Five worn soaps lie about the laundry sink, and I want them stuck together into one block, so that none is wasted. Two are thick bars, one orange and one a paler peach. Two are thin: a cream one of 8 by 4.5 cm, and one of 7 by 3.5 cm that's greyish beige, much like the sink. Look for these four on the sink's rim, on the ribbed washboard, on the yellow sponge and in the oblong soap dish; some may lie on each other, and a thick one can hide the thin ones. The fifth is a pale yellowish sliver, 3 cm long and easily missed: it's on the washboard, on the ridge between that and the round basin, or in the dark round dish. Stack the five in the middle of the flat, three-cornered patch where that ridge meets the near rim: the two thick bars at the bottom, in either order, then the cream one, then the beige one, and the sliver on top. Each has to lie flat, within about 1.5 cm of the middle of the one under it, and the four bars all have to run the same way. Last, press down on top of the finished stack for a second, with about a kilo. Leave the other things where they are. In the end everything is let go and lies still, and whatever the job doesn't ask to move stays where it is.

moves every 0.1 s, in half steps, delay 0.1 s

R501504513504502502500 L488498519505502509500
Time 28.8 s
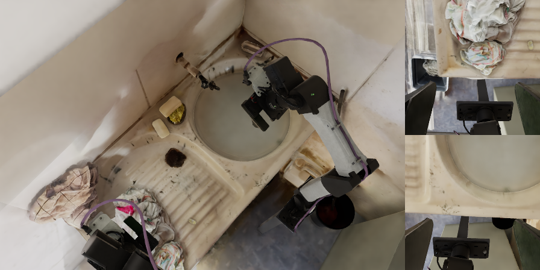C569 R542724357464588531566501575087 L448727258467589531568499574087

R504506528507506505500 L478494538509504516500
R524526546509516504500 L479500576514516524500
R544538560512524505500 L486502605518524531500
R571556572512534505491 L501510633523534533500
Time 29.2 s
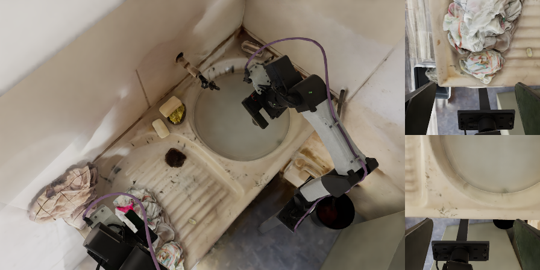C569 R545730362467589532572502570087 L446731267466587536574501567087

R585562580514538504491 L510504649530538536500
R594568587514542504489 L511496660535540537500
R594570591515542503494 L510494665540540537500
R592572592515542503492 L508492666543540535500
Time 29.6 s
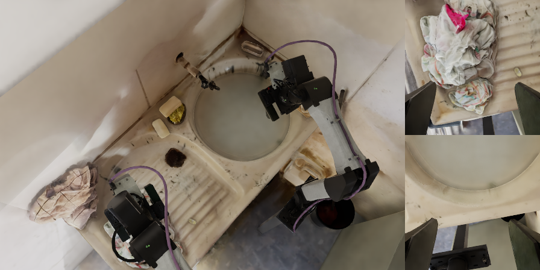C569 R560743371475589538585501552076 L451738287467580550586504551087

R593572594516544500495 L510496670544542532500
R596574595513544499492 L512502673544546528500
R597582597511546498494 L518510679542548524500
R600592590506548499491 L521514677543550519500
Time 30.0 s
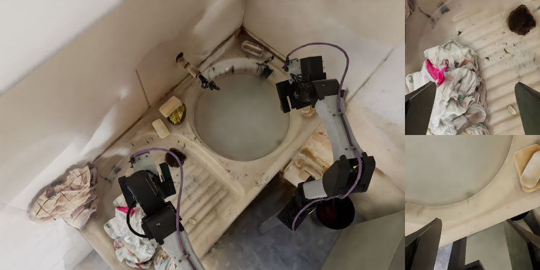C569 R576756383486588545595500531067 L454743310470567568594508533087

R599594584503548498494 L527512676544552516500
R587584572502542499493 L531510674546552513500
R579574561501538497500 L534510672545552511500
R557554543502528499500 L538508670545552506500
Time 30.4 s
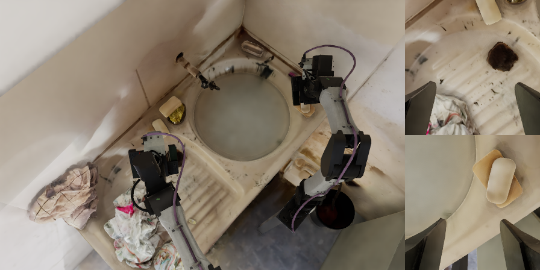C569 R591772393496590544600500509058 L457753334485557581599507513087

R540538530502522499500 L539498672549552504500
R524520518502514499500 L537486673551552501500
R515512510500510500500 L539482669550552499500
R510508506500508500500 L541490663545552495500
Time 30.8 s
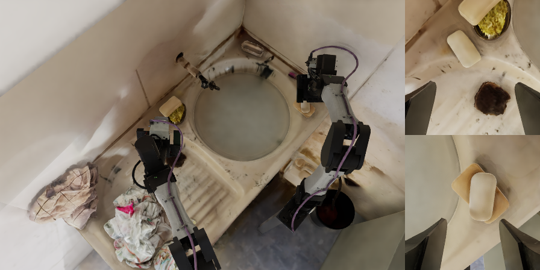C569 R596777397500590544600499500057 L461764358505545589600504493087

R510508506500506500500 L542502658541550490500
R509506504500506500500 L538502642536544491500
R509506504500506500500 L535502625532538491500
R508506502 L529488591527530494495
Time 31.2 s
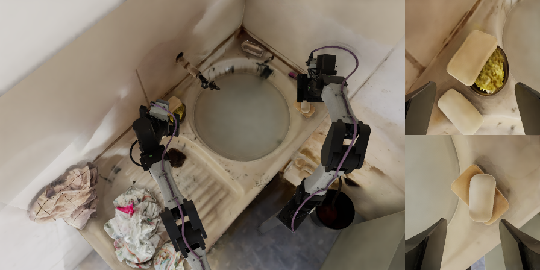C569 R596777398501590544600500499057 L463771382524530592597502474087

R505504501 L526478566523524496495
R503502501 L525476532514516496500
L524482514507512496500
L524490505501510495500
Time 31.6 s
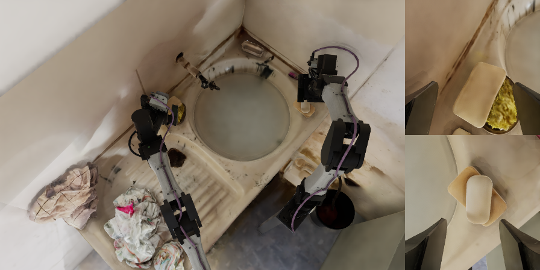C569 R597778398502590544600499497057 L463770393531520593594505467083

L524492505502510496500
L522492506502508496500
L521496504502508496500
L519498505502506496500
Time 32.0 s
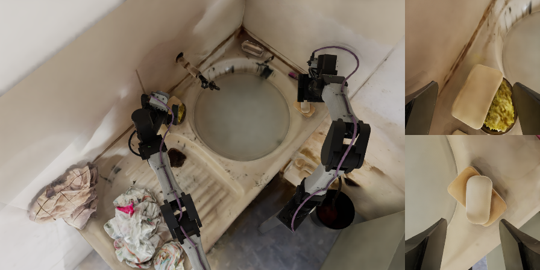C569 R597778398502590544600499497057 L464769393533519593594504466083

L512498505
L504498502
L498496501
L496494500
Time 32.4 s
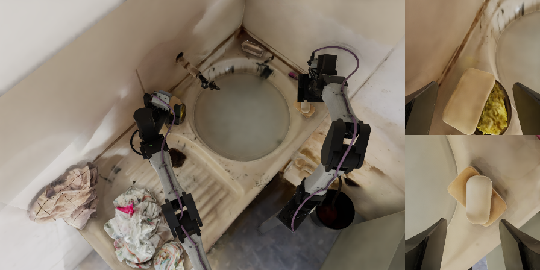C569 R597778398502590544600499497057 L467770393536519592593502463083

L496494500
L496496500
L496496500
L496498500
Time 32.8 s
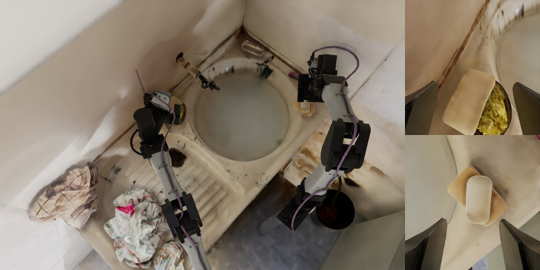C569 R597778398502590544600499497057 L467769393536518592593503463083

hold
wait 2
R505508504497502499500 L491502505501500497500
R510516506495506499500 L488504511504498495500
R513534511490506499500 L487512514506498494500
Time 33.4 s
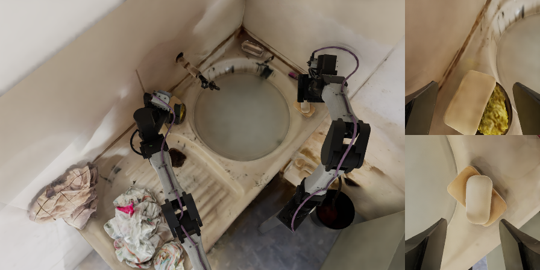C569 R597779398502590543600499497057 L467769394536517592593503463083

R513542515487506498500 L486522512503498494500
R508534518490506499500 L487524510
R506518522495504499500 L489520504501500497500
R504502523 L491516501499500498500
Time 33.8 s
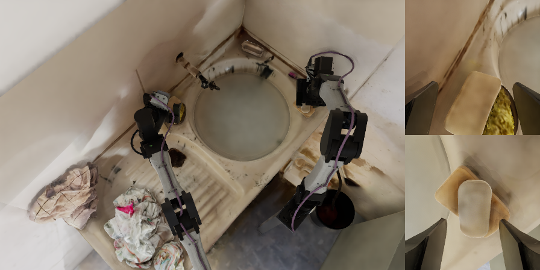C569 R599789397503594533600499495057 L466773396535515592593501464083

R503496521502502499500 L490512499
R502492520 L488514500499500498500
R501490518 L488520500
R499490514 L490526499496498498500
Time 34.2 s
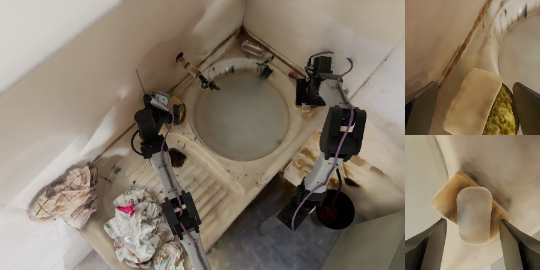C569 R599790398504595532600498494057 L466775396536515592593500464083

R499490514 L489528497
R499490514 L489524497
R499490514 L489528497496498498500
R499490510 L489534497494498497500
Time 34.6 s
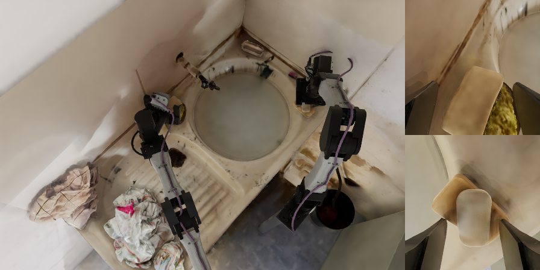C569 R599790399504594533600498494057 L466776396536515592593500464083

R499490505 L489540497494498497500
R498494501 L489536497494498497500
R498496497 L489526497
R497500495 L489512497
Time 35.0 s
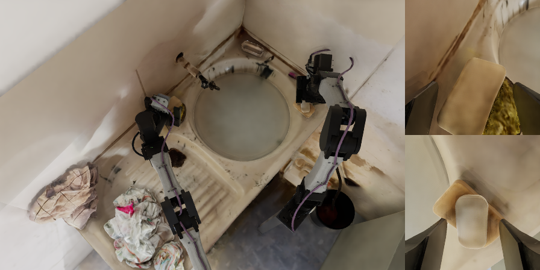C569 R599789400504594534600498494057 L466781396536517592593498464083

R497500495 L489508497
R497500495 L489506497
R497500495 L489506497
R497500495 L489506497
R498500497 L489506497
L489506497
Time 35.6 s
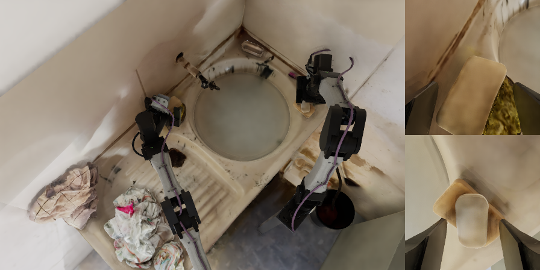C569 R599789400504594534600498493057 L466782396536517592593498464083

L490506499
L492506498
L496504500
hold
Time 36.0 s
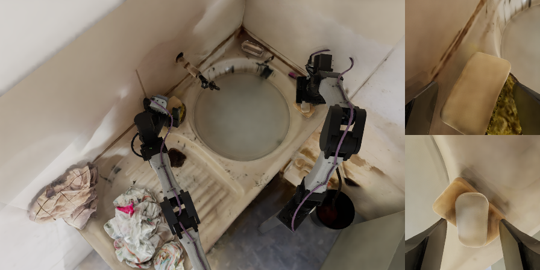C569 R599789400504594533600498493057 L465782396535518592593498464083

hold
hold
hold
hold
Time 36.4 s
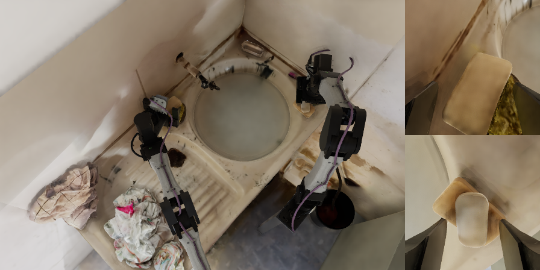C569 R599789400504594533600498493057 L465782396535517592593498464083

L502504499
L502504499
L503504498
L502506499497500499460
L502506499497500499460
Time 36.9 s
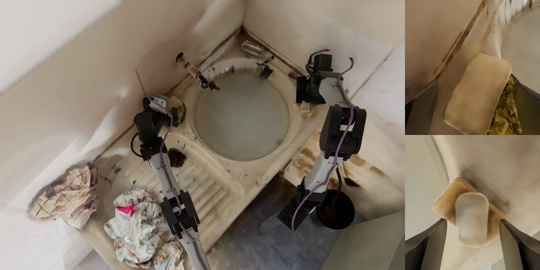C569 R599789400504594533600498493057 L465782396535517592593498464074

L502506499497500499472
L503502501500500500487
L503502501500500500487
L501500502500500500487
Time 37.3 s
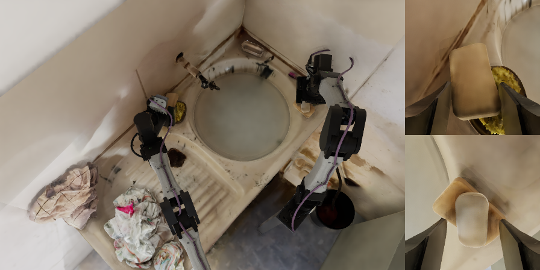C569 R599789400504594533600498493057 L465782396535518592593497464052

L502488499503500501490
L502474499
L501432497510500506490
L500388496518498508490
L500346488526494513490
L501304481535488517490
L519306450534482520490
L540318422532476519490
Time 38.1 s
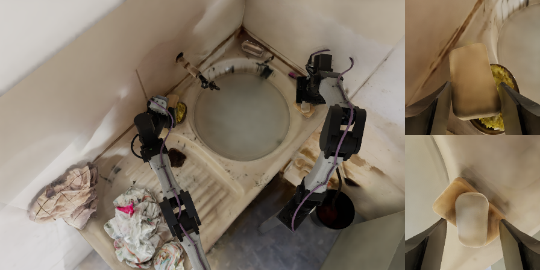C569 R599789400504594533600498493057 L465779392533520592594496467052

L563346392529472518490
L581362389529470518490
L596386390530470515490
L599400395530468513490
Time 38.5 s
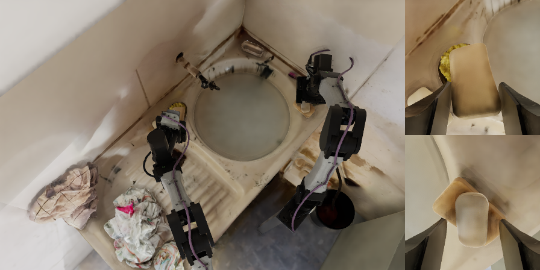C569 R599789400504594533600498493057 L476770372522523595598499478052

L598412402534466511490
L597420407536464507490
L600430417539464503490
L601436423539462500490
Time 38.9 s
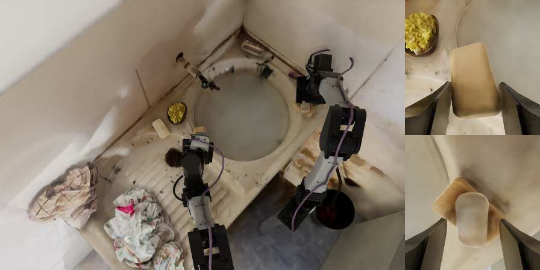C569 R599789400504594533600498493057 L497773353511525596599502488052

L604446429540462498490
L605452430541464495490
L612468431536472495490
L616484433531478494490
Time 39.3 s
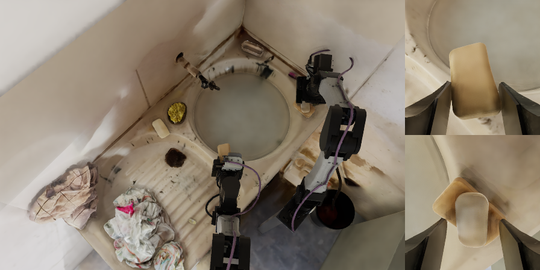C569 R599789400504594533600498493057 L523781338502522597600506496051

L584508454520482495490
L547538469509484499490
L503532485504484500490
L481514495506484499490
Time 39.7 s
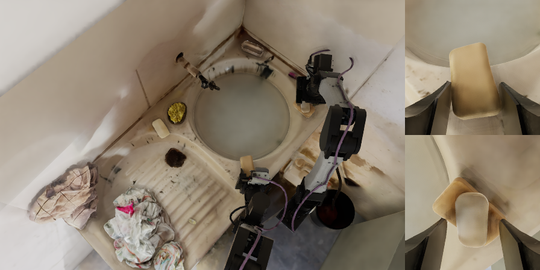C569 R599789400504594533600498493057 L538789331502523597600508496051

L484484500511488496490
L489472502516490495490
L491472501514492496490
L491470501514492496490
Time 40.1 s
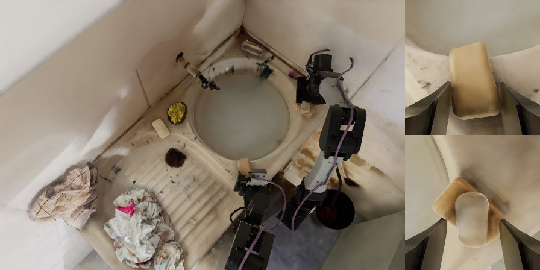C569 R599789400504594533600498493057 L537793331498524597600509499051

L493470500511494496490
L493472500511494496490
L495472499511494496490
L497474499511496496490
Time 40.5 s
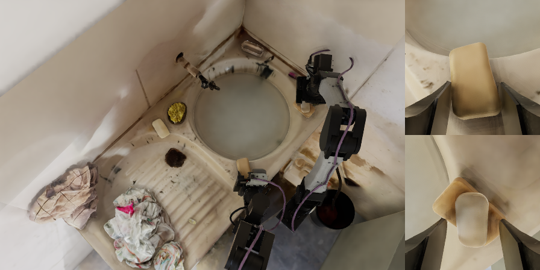C569 R599789400504594533600498493057 L536792331496523597600509502051

L500478500508498498490
L504482502505500497490
L505488501
L504490500
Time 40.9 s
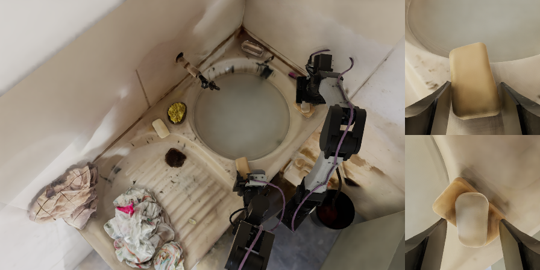C569 R599789400504594533600498493057 L535791331495520598600508504051

L504490500
L503490501
L501492502
L500496500
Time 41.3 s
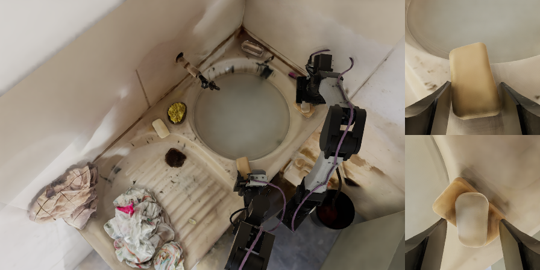C569 R599789400504594533600498493057 L536790331495519598600507504051

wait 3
L499506498498500504490
L496510498497498506490
L497512495495496507490
L499514494494496510490
L500518493494496513490
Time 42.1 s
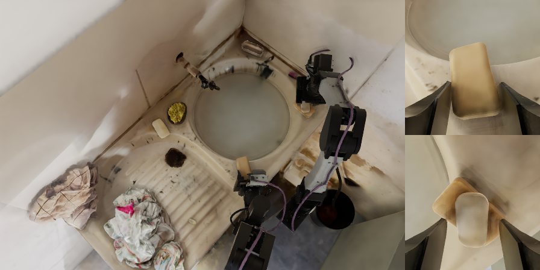C569 R599789400504594533600498493057 L536789331494519598600507504051

L500520493491496517490
L500524493491496517490
L501526495489496518490
R500500500500500500467 L501528497490496515490
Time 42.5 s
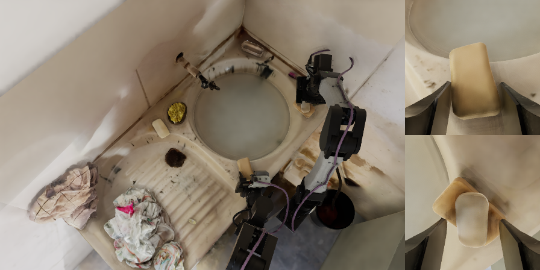C569 R599789400504594533600498493057 L537789330493519598599510505051

R500502500500500500467 L499530498490498515490
R500502500500500500480 L497532502491498512490
R500502500500500500491 L498538504489498513490
R500488500504500500491 L498538504489498513490
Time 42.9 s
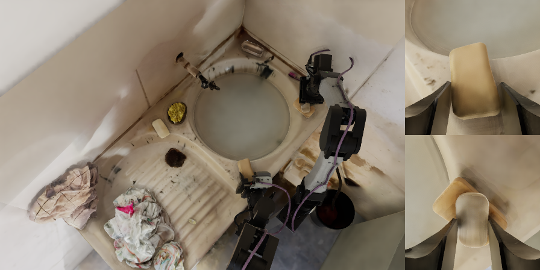C569 R599789400504594533600498493033 L537790329492520598599513506051

R500476500507500500491 L498536504491498512490
R495446491515502498490 L499536503490500510490
R489420485522504499490 L500536504490500510490
R460426454518502499490 L500534504490500510516
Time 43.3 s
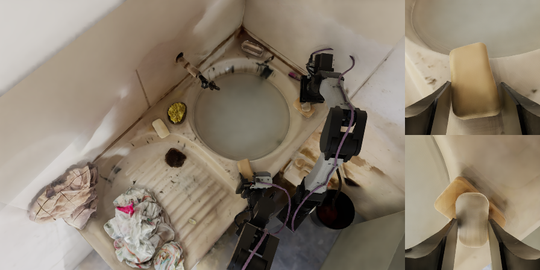C569 R599785400504593537600498493033 L537790329491520598599513506051

R433450428508502502490 L500532504490500510516
R399484397495498503490 L497520499493500508513
R386502381488498503490 L493506492494498506500
R385506377487500501490 L481490479491496508500
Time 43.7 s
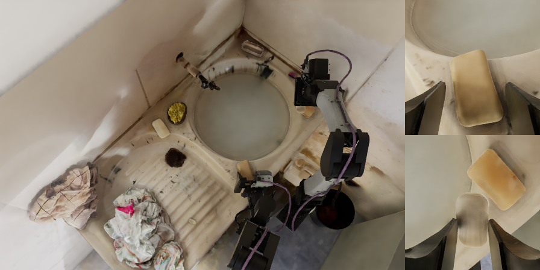C569 R584775388501590544600500498033 L537791330491520597599516506066

R388504377488502500490 L469478467486492508500
R391506383491504501490 L441466433475486512500
R394512383491504501490 L415466404465478515500
R395520385491506501490 L389476379455472514500
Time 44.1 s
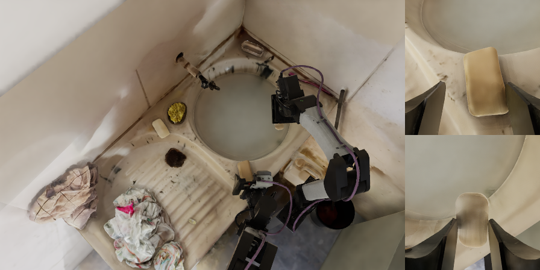C569 R564773373495591542600502506033 L534786326487525596598520508066

R396526387491506501490 L377490366445468513500
R397534389491506501490 L368500359440466509500
R398538390493504500490 L367502353438464505500
R399546392492504498490 L374504353436466497500
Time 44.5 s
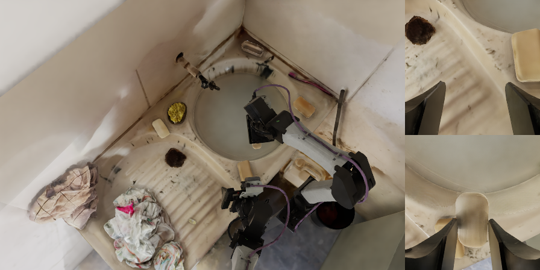C569 R542775355488592538599506515033 L519774311474538589595524517066

R400558394491504496490 L383494357438466492500
R403566399492504493490 L394482365442468483500
R397562405494502497490 L406478365444472475500
R388554414497500499490 L412482364447474468500
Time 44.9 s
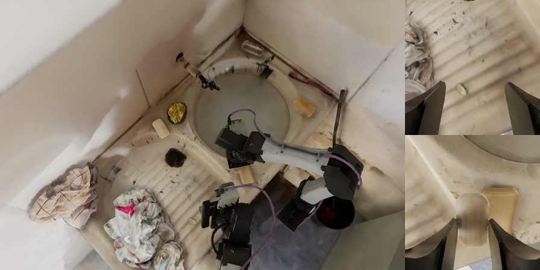C569 R525784334488595530597504523033 L499767294460556572592526530066

R380548419501498502490 L420482364449474463500
R394550441502498499490 L425480365454474457500
R414556459502500496490 L431474369459476452500
R446552487503504494490 L432470373467472450500
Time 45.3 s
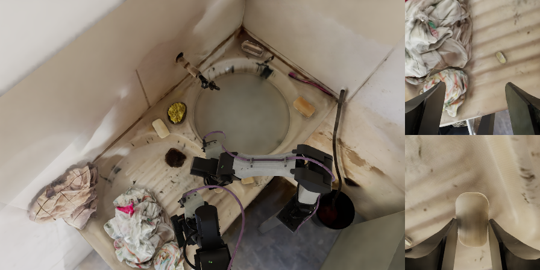C569 R505793318488596526595503532033 L478757276456575548585518550066

R468548505504506491490 L433470379472470447500
R484532512506506494490 L438476397478470450500
R491520512505506497490 L446478411486472452500
R497514511505506497490 L473486437492484463500
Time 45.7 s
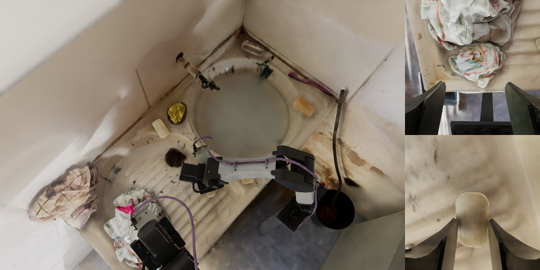C569 R502797318491596525595501530033 L460750261459586531573510568066

R497512511506504499490 L491490457496490470500
R499512510505504497490 L517500477499500478500
R499512510505504497490 L524502486501502481500
R500512507505504497490 L526504490500502484500
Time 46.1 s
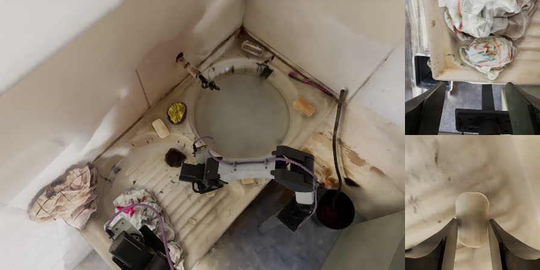C569 R501798318491596526595500530033 L454748255465590526568506573066

R499508505 L525504491501502486500
R499502503 L523502492502500487500
L521504493502500487500
L517502493501500490500
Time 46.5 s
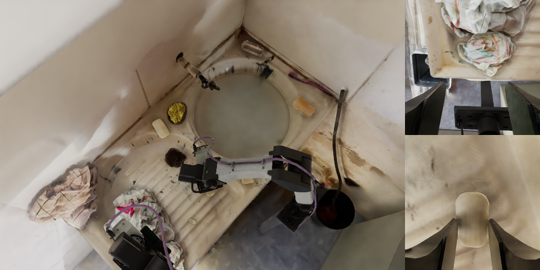C569 R501799319493596528596499528033 L456748255468591526569504573066

L511500496501500495500
L508500498
hold
hold
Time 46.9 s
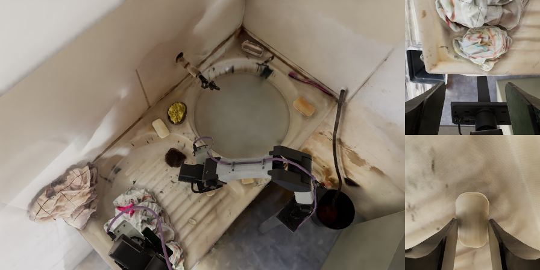C569 R501799319493596528596499528033 L457749254471592527569501572066

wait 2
R495512499499498498490
R490522499499498494490
R488530500498498492490
R491534501498498492490
R497528499498498492490
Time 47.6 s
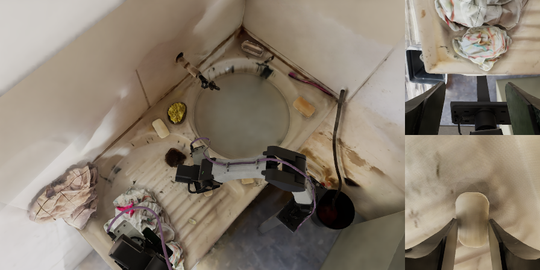C569 R499802319495596528596497528033 L457749254471592527569501572066

R499522498499498494490
R502512499
R503506498
R503506498
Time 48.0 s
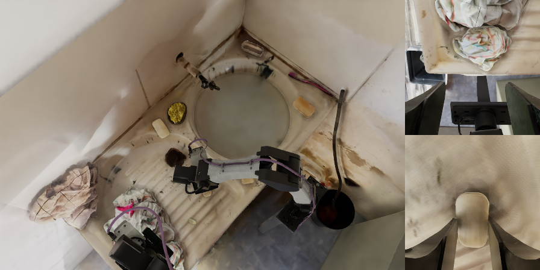C569 R498804320497596528596495528033 L458748254471592527569501572066

R503506498
R503504498499498498516
R504504500499498498516
R504490500498496501513
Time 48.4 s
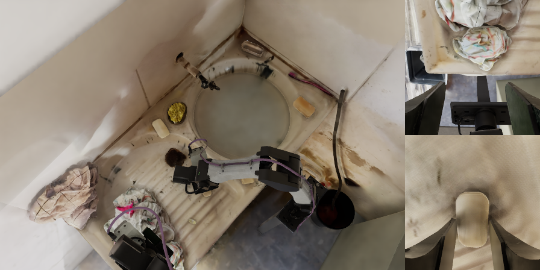C569 R498804319497596528596495528041 L458748254471592527569501572066

R504476500500494504500
R519450510501488509500
R534426520503480512500
R574414548504476511500
